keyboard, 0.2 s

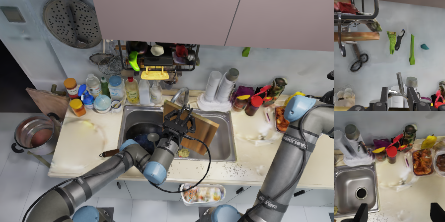R 568 687 464, 8 87 49, 99 0 -16, 82. L 120 801 500, 44 3 90, 90 0 -44, 29. Camera 1314, 4 85 52, 100 -4 0

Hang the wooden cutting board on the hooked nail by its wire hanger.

L> a56 r2 w2 q6 x29
